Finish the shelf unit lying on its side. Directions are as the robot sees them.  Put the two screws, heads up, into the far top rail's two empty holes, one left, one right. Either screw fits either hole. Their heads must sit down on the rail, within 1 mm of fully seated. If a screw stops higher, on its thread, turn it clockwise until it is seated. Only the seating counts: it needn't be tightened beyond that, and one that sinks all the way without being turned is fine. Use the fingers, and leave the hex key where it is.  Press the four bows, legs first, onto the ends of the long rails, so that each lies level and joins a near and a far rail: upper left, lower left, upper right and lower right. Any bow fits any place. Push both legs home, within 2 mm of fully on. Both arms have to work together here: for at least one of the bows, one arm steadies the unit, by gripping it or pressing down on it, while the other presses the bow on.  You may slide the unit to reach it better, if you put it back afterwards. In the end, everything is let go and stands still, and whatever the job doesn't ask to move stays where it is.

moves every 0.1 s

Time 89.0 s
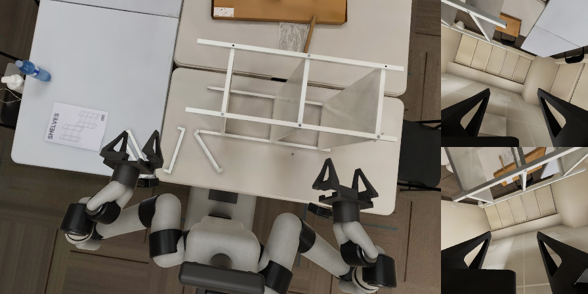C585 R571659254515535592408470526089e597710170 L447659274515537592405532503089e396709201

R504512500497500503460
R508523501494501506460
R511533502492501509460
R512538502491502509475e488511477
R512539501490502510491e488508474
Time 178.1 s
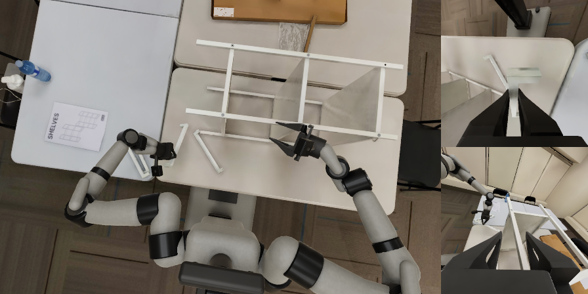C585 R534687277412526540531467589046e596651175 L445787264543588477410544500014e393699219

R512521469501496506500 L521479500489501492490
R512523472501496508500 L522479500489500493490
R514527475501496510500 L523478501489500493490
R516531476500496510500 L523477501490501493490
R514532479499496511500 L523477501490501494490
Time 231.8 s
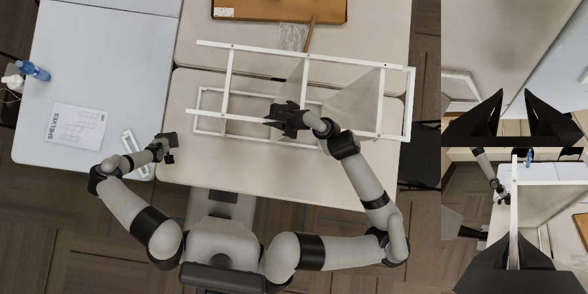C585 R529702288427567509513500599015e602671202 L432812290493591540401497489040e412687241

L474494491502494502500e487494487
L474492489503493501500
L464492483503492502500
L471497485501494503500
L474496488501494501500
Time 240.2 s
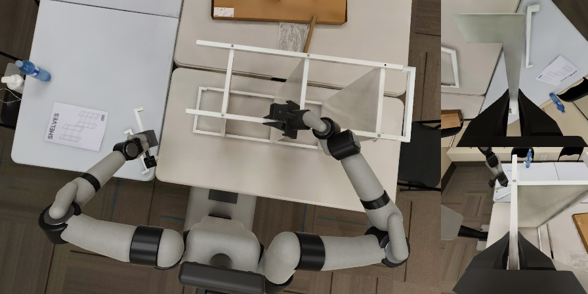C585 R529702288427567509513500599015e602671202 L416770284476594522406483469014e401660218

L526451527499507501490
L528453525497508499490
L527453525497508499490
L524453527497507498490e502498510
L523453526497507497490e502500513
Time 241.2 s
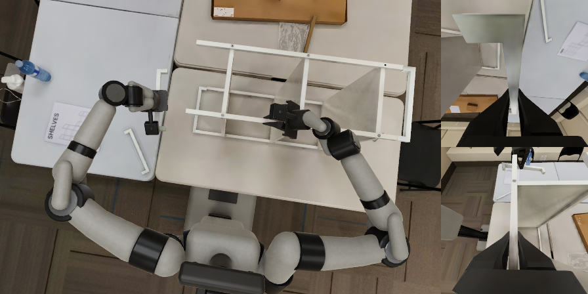C585 R529702288427567509513500599015e602671202 L440726308497599515400497498014e408655231

L525456526505509492490e509503518
L528456525509508496490e507502514
L528459525511507499490
L523471518510505502490
L517476515510504503490
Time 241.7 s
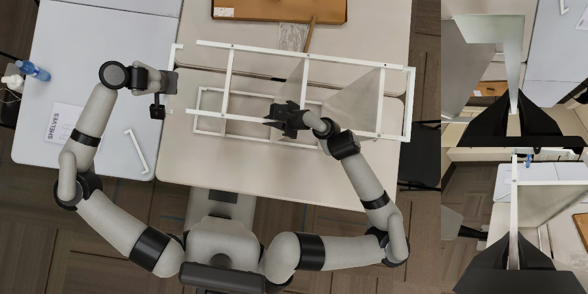C585 R529702288427567509513500599015e602671202 L454706320507596528401503512014e412655238

L510484509506501503490
L509493504503499501490
L509498501
L506500500
L504498500
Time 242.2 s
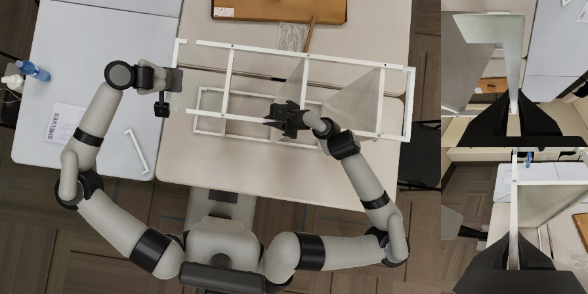C585 R529702288427567509513500599015e602671202 L457703322505594533401500513014e413654238

L506497500
L507498500
L506498501
L503498501
L501497501
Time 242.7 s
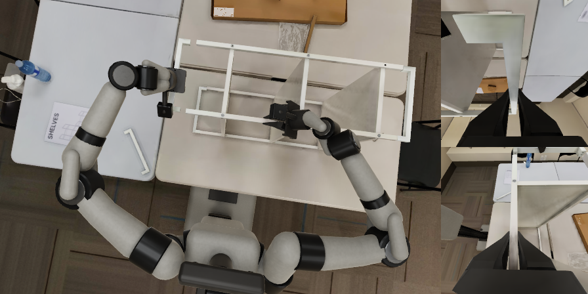C585 R529702288427567509513500599015e602671202 L460703322505594533401500513014e414654239

L500498501
L500498501
L500498501
L500498501
L500498501
L500498501
hold
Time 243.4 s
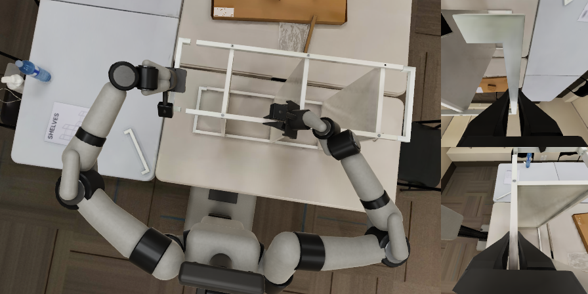C585 R529702288427567509513500599015e602671202 L460702322504594534401500513014e414654238

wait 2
L502498499
L506498498500501500490
L507498498
L507499499
L507500499
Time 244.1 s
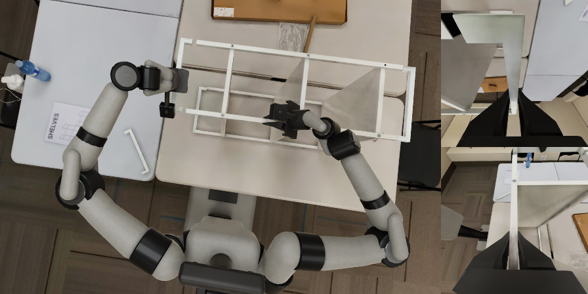C585 R529702288427567509513500599015e602671202 L462701322505594534401500513014e414653239

L508500499
L509500499
L510500499
R498501498500500501490e499495498 L511499498500502499490
R496501497499499502490e499495499 L514498496499503497490
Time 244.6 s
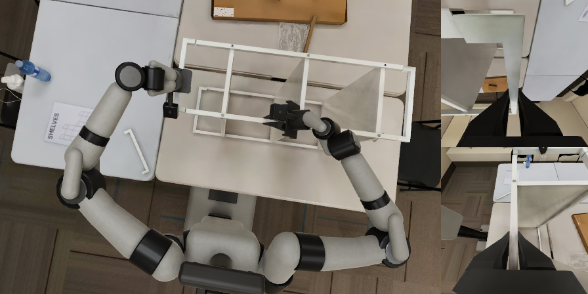C585 R529702288427567509513500599015e602671202 L464702322504594534401499513014e415653239

R493501496 L516499495499504497490
R493501495498498502490 L518499494499505496490
R492501495498498502490 L516499494499503496490
R491501495498498502490 L517499494499502496490
R491501495498497502490 L517499494498503496490
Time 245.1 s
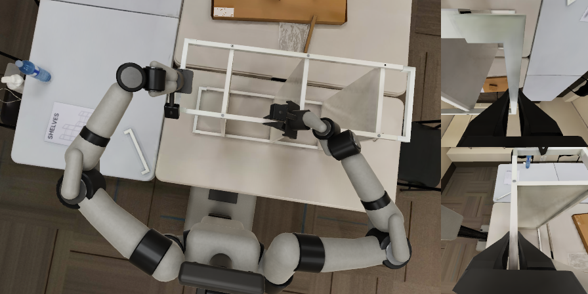C585 R529702288426567509513500599015e602670202 L465702321504594534401500512014e415653239

R491501494499497502490 L518498494498504496490
R493501496 L514500495499504497490
R494501497499499501490 L511500497499503498490
R495500497 L509500497499503498490
R495501497 L509500497499503498490
R497501498e498495499 L507500498500502499490
R498500499500500500490e498494499 L504501499
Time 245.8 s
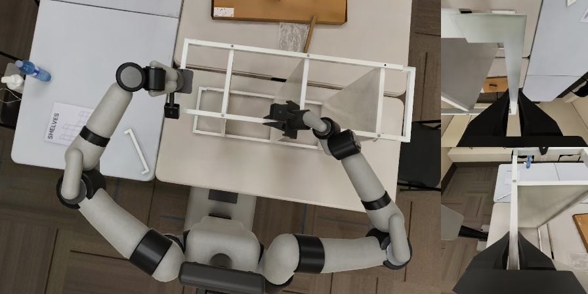C585 R529702288426567509512500599015e602669202 L465702321504594533401500512014e415653239

R499500500 L502501500500501500490
L502501500
L502502499e498505502
L502501499
L503499500
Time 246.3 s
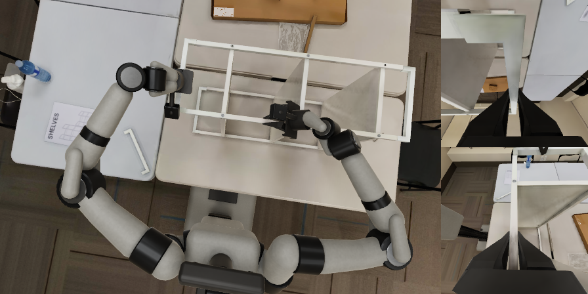C585 R529702288426567509512500599015e602668201 L465702321504594534401499513014e415654239

L502502499
L502501499
L502500499
L502500499
L502500499
L502501499
L502501499
L502500500
L502499500
L502499500
hold
L501500500
L501499500500500500526
L501499501500500500526
L501500500500500500522
L500501500500501500505
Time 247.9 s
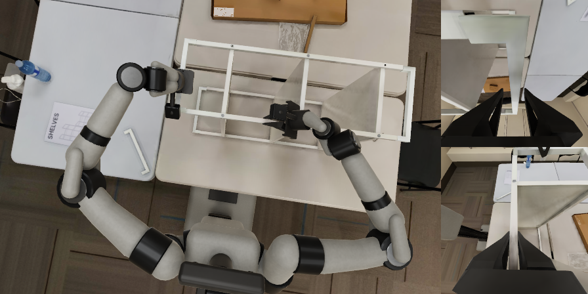C585 R529702288426567509513500599015e602668201 L465702321504594534401500513039e415654239

hold
hold
L499502500
L498497498
L498492496
L498480492
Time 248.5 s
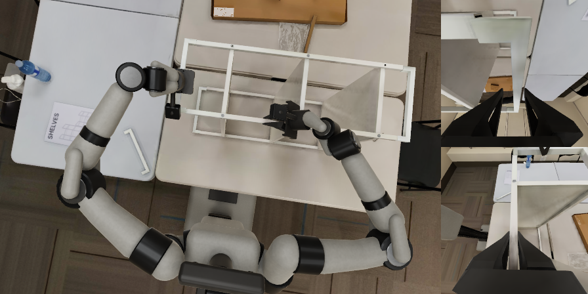C585 R529702288426567509513500599015e602668201 L466699320506594533401501514039e415653239

L496468489
L481477488496500497505
L468491487491501493505
L465503491490499492500
L469511489491497494500e488508494
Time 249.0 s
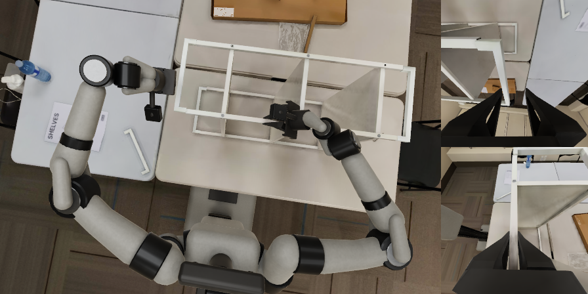C585 R529702288426567509513500599015e602668201 L456691315514596524401511513043e413649234

L473515485492496494500
L467520483492495495500
L477512489495497497500
L482516488495496498500
L483521485495494498500
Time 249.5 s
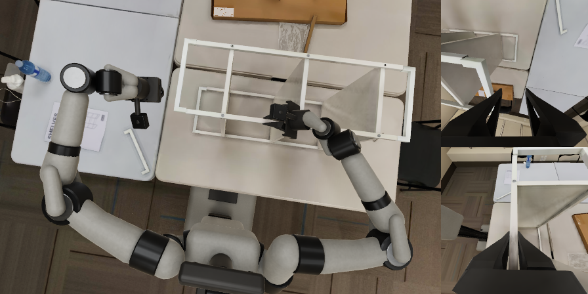C585 R529702288426567509513500599015e602668201 L446697308519597516402518507043e408652230

L473528482494492498500
L478519490496494499500
L482520490497493500500
L483525487497492500500
L475531483496491500500
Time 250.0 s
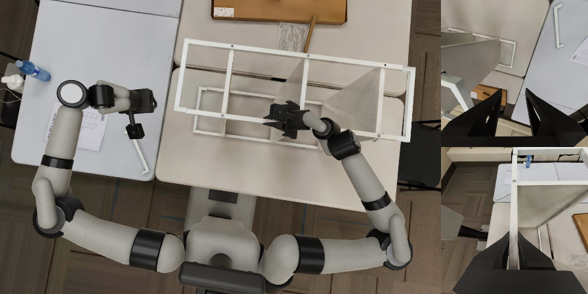C585 R529702288426567509513500599015e602668201 L437708302521597513402521494043e403653222

L480523489496493501500
L484522489497493501500
L486526488498493501500
L479531484497491501500
L483523488497493501500
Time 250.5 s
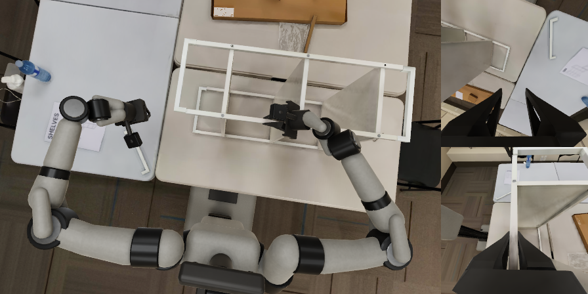C585 R529702288426567509513500599015e602668201 L429720295519598510404520481043e400653216

L486522489498494501500
L486526488499493501500
L481532484498491502500
L486523488498494502500
L488521490499495501500
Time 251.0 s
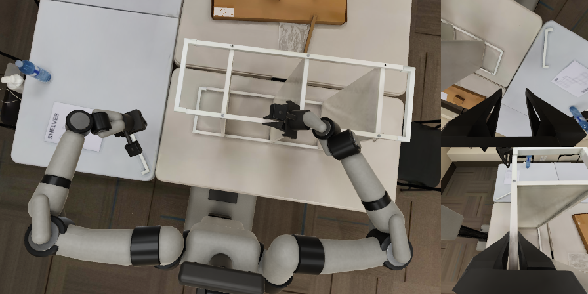C585 R529702288426567509513500599015e602668201 L424731290516598510406519470043e399653211

L487526489499494501500
L483534483498492502500
L488525487498495501500
L490521490499496501500
L488526490499494502500
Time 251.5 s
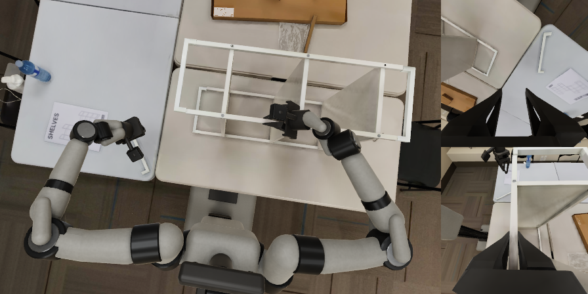C585 R529702288426567509513500599015e602668201 L419743285514598510410517461043e399653209

L485533484498493502500
L490524486498496501500
L490522489499496502500
L489527489500495502500
L487533486499495502500
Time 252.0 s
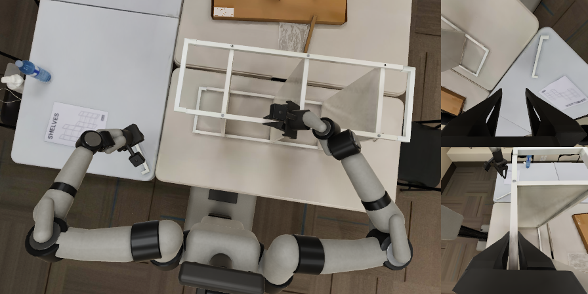C585 R529702288426567509513500599015e602668201 L414756279511599510413514453043e398655209

L490525485498497502500
L491523490499497502500
L489528489499496502500
L488534486499496502500
L492526486498498501500
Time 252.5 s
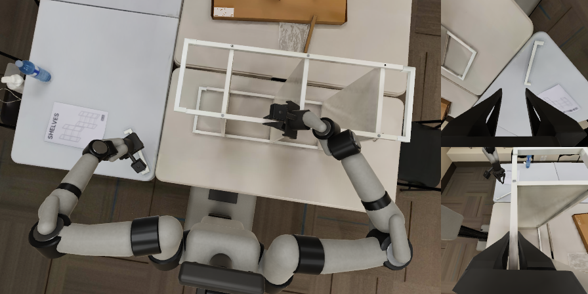C585 R529702288426567509513500599015e602668201 L409769273508599508416511447043e398658211

L494524489499499501500
L491529489499499502500
L489535487499499503500
L494526487
L495525489498501501500
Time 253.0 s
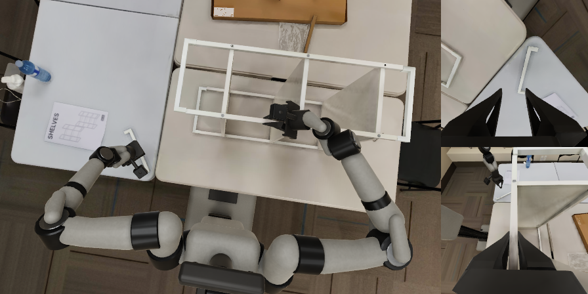C585 R529702288426567509513500599015e602668201 L406782267506600506417508445043e397663214

L492529490499501502500
L490536487498502503500e493522508
L497525487497502501500e493516504
L494528482496503502500
L487533476495504503500
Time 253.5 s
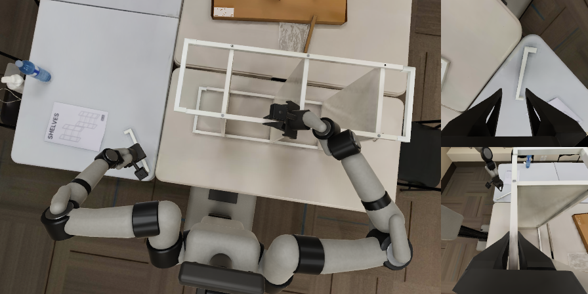C585 R529702288426567509513500599015e602668201 L404792265504600505415506448043e395670217

L489533484497504503500
L498525490499504501500
L498520493499504501500
L496517494499504502500
L497514496499504501500
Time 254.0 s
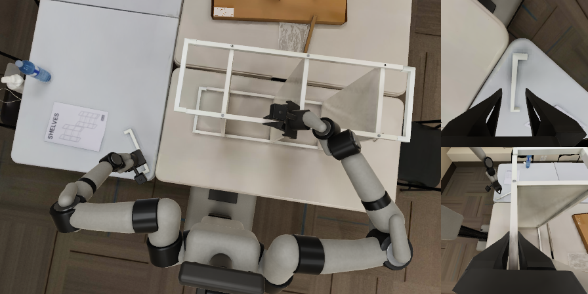C585 R529702288426567509513500599015e602668201 L400805259500600500412500453043e395678220

L499512497499504500500
L498509497499503501500
L500509496
L500509497
L499509498
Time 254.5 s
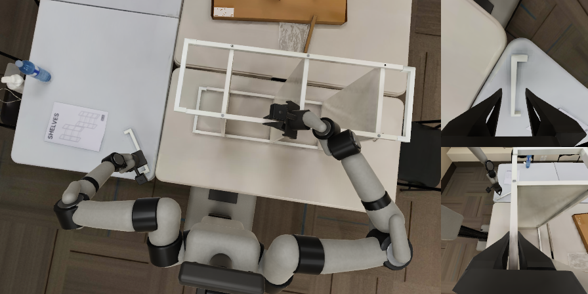C585 R529702288426567509513500599015e602668201 L400809259499600500411499455043e395682221

L499509499
L500507498
L501504498
L500502499
L500502499
hold
L499501499
L499501499
L499501499
L499501499
L499501499
L499501499
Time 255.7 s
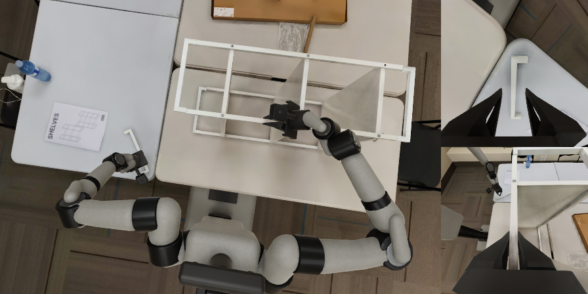C585 R529702288426567509513500599015e602668201 L400810259499600499410499456043e395683222

L499501499
hold
hold
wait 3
L501512500500501500500
L501522500501502500500
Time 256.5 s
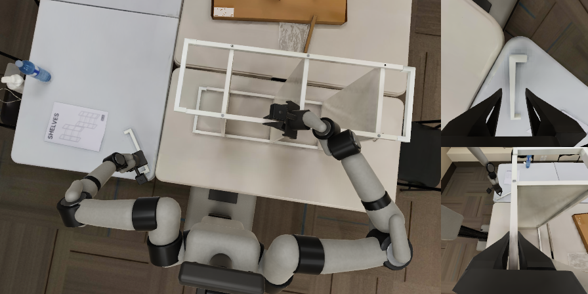C585 R529702288426567509513500599015e602668201 L399813259498600500410499457043e396685222

L504523498
L505519498
L501514502
L500512503
L500510500
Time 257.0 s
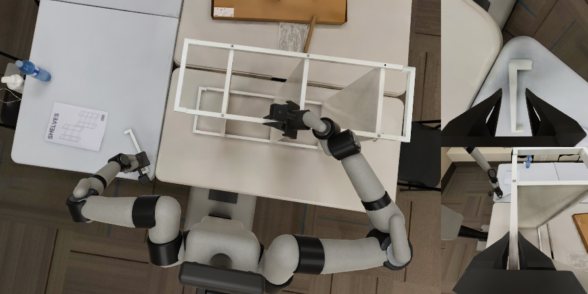C585 R529702288426567509513500599015e602668201 L400821258499600500409499458043e397693223

L501507500
L501506501
L500506502
L501507501
L500505500
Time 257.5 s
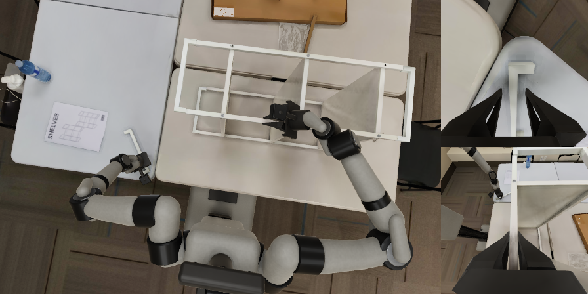C585 R529702288426567509513500599015e602668201 L400824258499600500409499458043e397696224

L501504501
L500504502
L500503501501500500460
L500501500500500500460
L500500500500500500471
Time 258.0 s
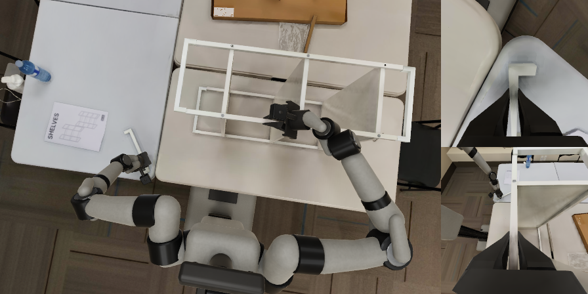C585 R529702288426567509513500599015e602668201 L400826258499600500409499458014e398697224

L500500500500500500487
L500500501500500500487
L500500500500500500487
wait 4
R500500500500500500526 L500495500
R500499500500500500526 L500489501
R504497500500500500522 L499477501
R512495503501501499505 L497466501
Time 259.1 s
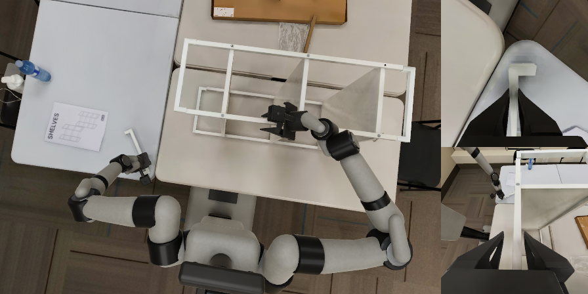C585 R527701286425566507510502599039e602668201 L401821258500600500409500459014e397693224

R523486502 L502461502495499496490
R533478502 L509462500489499491490
R511470498504503500507 L516465499486499488490
R482466492507503503507 L517466500487499488490
R472472485509501505500 L517471500489499489490
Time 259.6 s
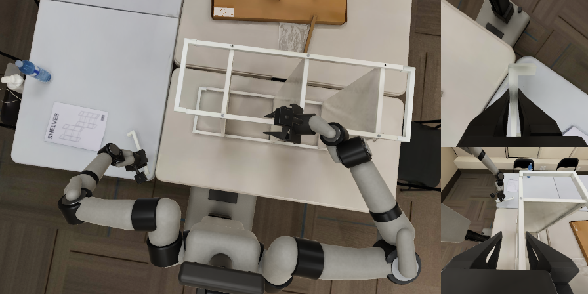C585 R526688282421561509510497599046e601661195 L407804255518596480410508457014e396685224

R480481483508501506500 L520476499490499490490
R488488486507502505500 L518480499491499491490
R498505484507502506500 L519480500491499491490
R505521480506501508500 L521480501491499490490
R512530482503502507500 L522481501492499490490e500506502
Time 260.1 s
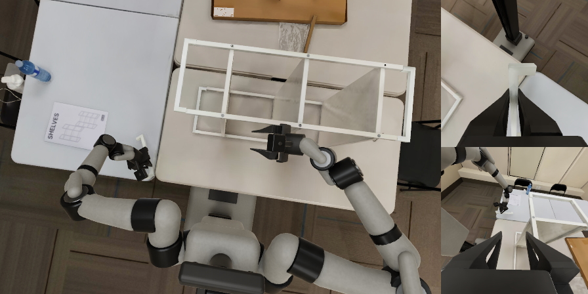C585 R518687270412546514508486599046e599653183 L417794254534587465413515453014e397686227

R515532486502502506500 L522482501493499491490e500506502
R516533487502502505500 L523483497492499490490
R519537488501502505500 L524484491490500490490
R518537488502502505500 L527484497491499490490
R519537489501502505500 L529482501492499489490
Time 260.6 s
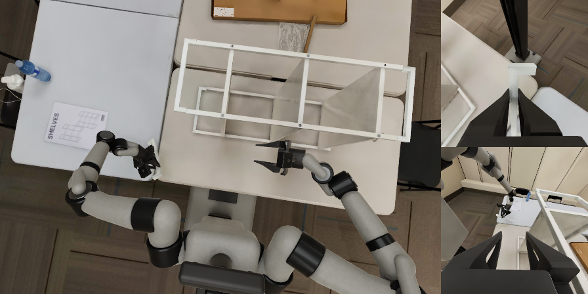C585 R523701262407533515510484598046e597652178 L428786252549574453417522448014e399689229

R520538490501502505500e504514502 L528482502492499490490
R519539491501502505500e506518504 L530484500492500490490
R515535492502501505500 L533484502493500489490
R514531492502501506500 L534483503493499489490
R517541489499502506500 L535484502492499490490e506508506
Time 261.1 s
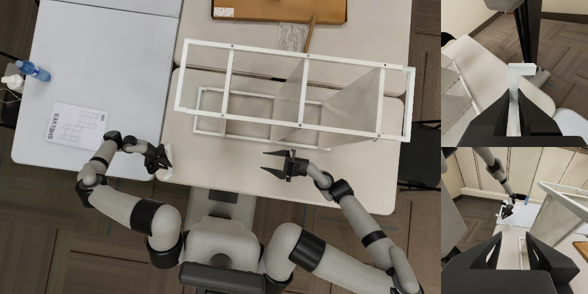C585 R530717257404521518515484598046e600660180 L443779251561556444423527442014e404693234

R516542490500502507500 L536485502493499490490e505509504
R514539490500502507500 L538486502492498489490
R513540489499502507500 L538488498491499490490
R512539489500502508500 L537489501492499492490
R512540489500503508500 L537486504493499492490e502511500
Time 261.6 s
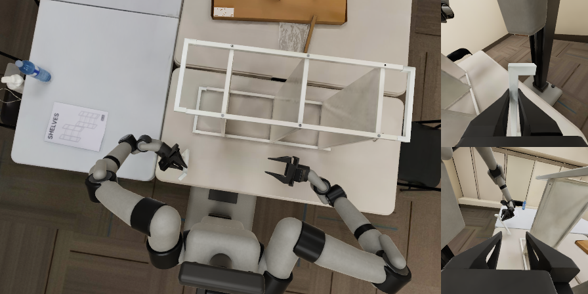C585 R537734254403505522521485597046e603675185 L461774251570537439429529436014e407697237

R507528491499501505500 L525490504495499495490e498509497
R506526492499501505500 L524491501494499495490
R507530492501502508500 L526495496490498496490
R510540490500504510500 L537490500490498493490
R504528490499502506500 L528490500494500494490
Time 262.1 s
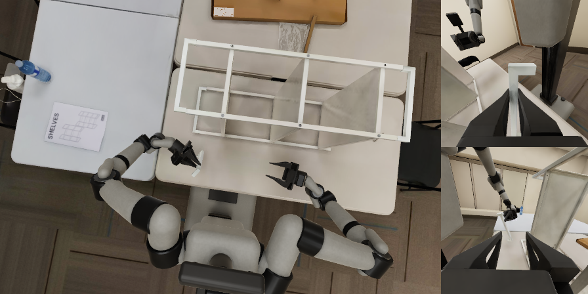C585 R540748250404490527528490596046e603692187 L476769253575523438434529431014e409701238

R503523493500502506500 L526491500494500495490e502510500
R504523495502503508500 L529490501491498496490e503511499
R506533493500504509500 L536488501489497494490
R499524490499501506500 L524492499493499496490
R501520494500503506500 L525490501493499496490
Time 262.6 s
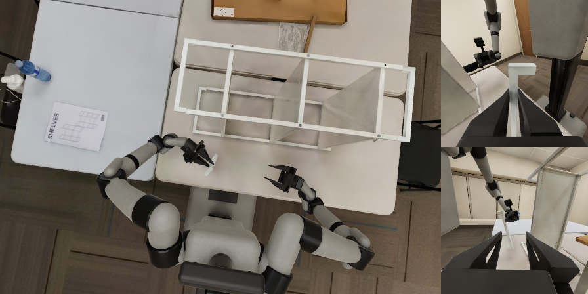C585 R541757248408476532534493594046e600708186 L488766254577511437437524426014e412706239

R502519495501504508500e489534487 L531488502490498497490
R502527494500505509500e484541483 L539484502489498495490
R496522489498501507500 L527487501493499496490
R496519491499502507500 L524488502492498497490
R499518496501504508500 L529487504489497498490
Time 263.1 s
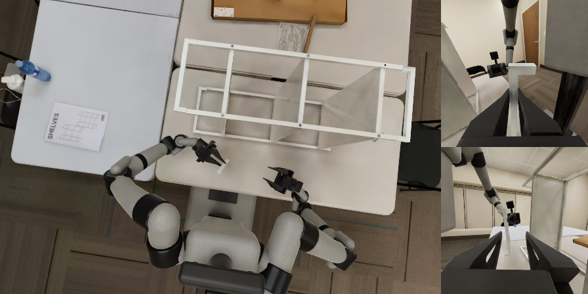C585 R542764248415462537542497591046e594722181 L502762254580498440441514421014e415709241

R499521497501505509500 L537483503488497496490
R494516493499502506500 L526486502492499497490e505509500
R494515494499503506500e481523482 L524486502492498498490e503508499
R496514497500504507500e477525480 L525487504490497499490
R493514495500504508500 L526487501489498499490
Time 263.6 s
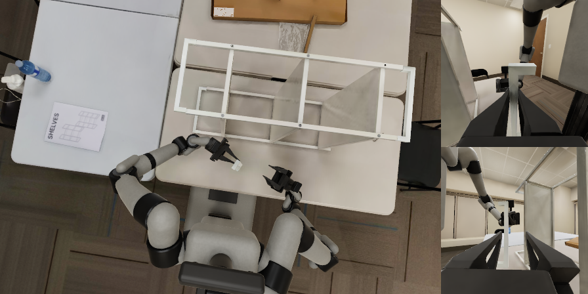C585 R541769248425449543549501587046e585734175 L516755256582487445444502417014e418713242

R489515491499502507500 L523487501491498498490
R496512496499502504500 L518488501493498498490
R498509498500502503500e483513489 L515490501494499499490
R498508498500501502500e483512488 L513491501495499499490
R494509494499500502500 L511491501495499498490
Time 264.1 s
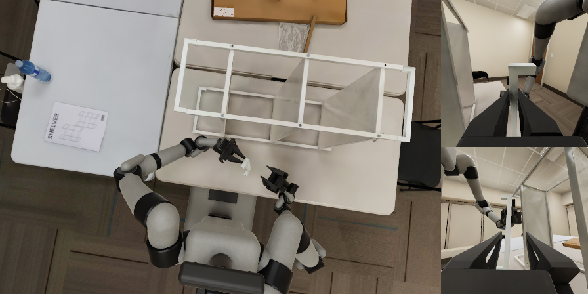C585 R541772248432443546554504584046e577741171 L523752257583481448447495416014e421714243

R493508493499499502500 L508493501496499499490
R495504498 L505495500
R496502500 L502496500
R495501501e497501495 L501496500
R494500500e497501494 L501496500
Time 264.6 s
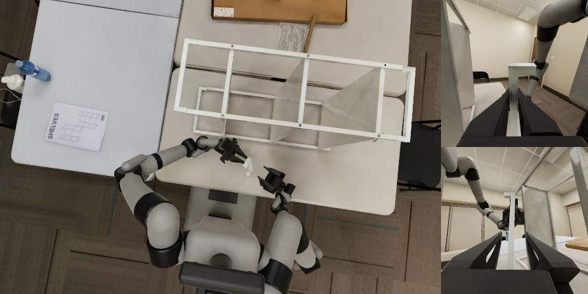C585 R538772248434441546553506585046e574743169 L524752257584479450447493415014e421714243

R495501500 L501496500
R496504498 L501497500
R498505497 L501497500
R498504497 L501498501
R498505497 L501498501
R498505497 L501498501
R498505497 L501498501
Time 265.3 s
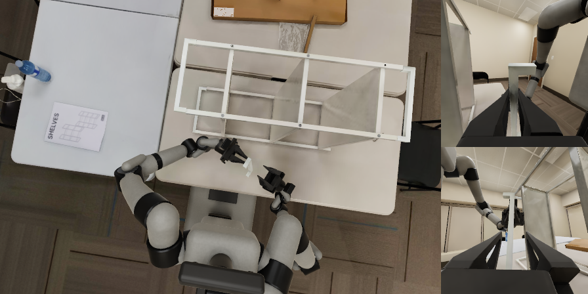C585 R538772249434441546554506584046e574743169 L525751257584479450447493415014e421714243

R498505497 L501497501
R498505497 L500498500
R498505497
R498505497
R498505497
R498505497
